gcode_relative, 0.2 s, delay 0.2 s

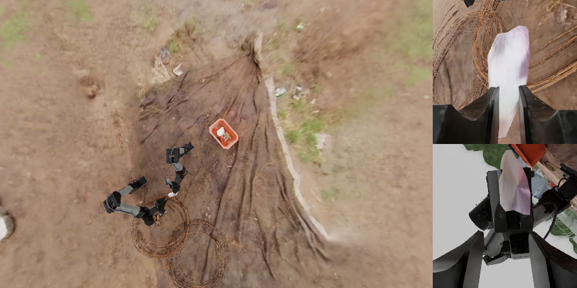R 316 -87 259, 9 94 -34, -74 -17 -66, 41. L 314 1 229, 31 -94 -14, -67 -11 -74, 15. Camera 384 466 1497, -16 12 -98, 61 79 0

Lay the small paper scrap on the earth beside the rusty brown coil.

T1 G91 G1 X-2.9 Y17.9 Z-9.2 A2.6 B1.1 C-3.2 S42.2
T2 G91 G1 X0.0 Y0.0 Z0.0 A0.0 B0.0 C0.0 S0.0
